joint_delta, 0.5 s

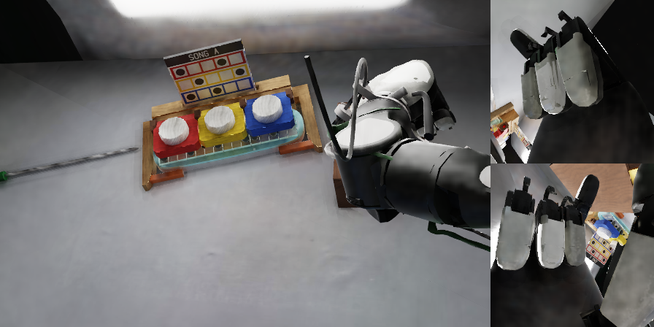R joints -23 -57 47 -80 -52 17, 445 -188 122, -1 26 -97, -100 -6 0, 39, tips 38 106 70, 42 42 77, 22 76 5, 36 77 -8, 48 76 -26. L joints 75 -59 99 -12 -29 34, 477 507 41, 8 -41 -91, 98 21 0, 33, tips 37 -96 66, 37 -36 68, 23 -70 6, 37 -68 -8, 51 -65 -21. Camera 6 -211 719, 56 29 -77, 20 -96 -22

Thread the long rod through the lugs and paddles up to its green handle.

R500500500500500500506t500499500i500500500l500500500 L490459521470505543506t500501500i500499500
